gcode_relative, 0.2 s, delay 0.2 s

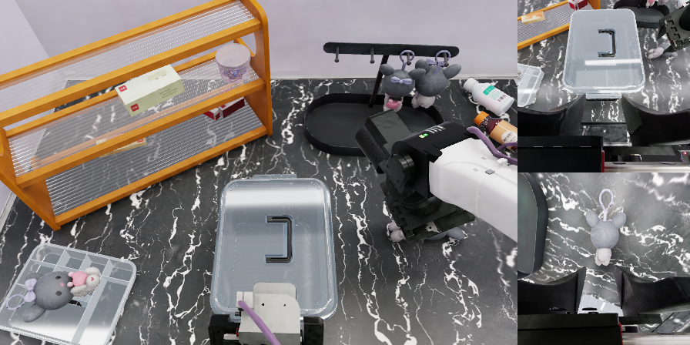R 335 -207 81, 28 -43 -86, -94 -32 -14, 56. L 128 19 161, 89 -1 -45, 0 -100 3, 69. Camera 4 0 705, 56 7 -83, 4 -100 -6

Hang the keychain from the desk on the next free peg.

T1 G91 G1 X0.1 Y-0.7 Z-7.0 A-0.1 B0.1 C0.0 S55.9
T2 G91 G1 X1.3 Y0.1 Z-2.8 A0.0 B0.0 C0.0 S29.0
